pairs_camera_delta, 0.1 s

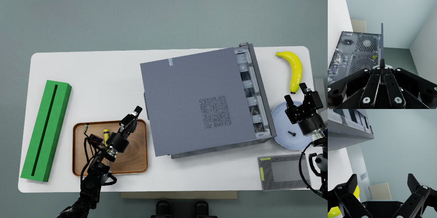R 451 -69 1090, -29 -89 34, 21 -41 -89, 88. L -92 3 1138, 53 -84 11, -16 -22 -96, 0. Camera 1252, -3 -25 -97

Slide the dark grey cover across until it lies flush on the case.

L: position x=+7 y=-5 z=+0 rotation rx=+0.1 ry=+0.1 rz=+0.0
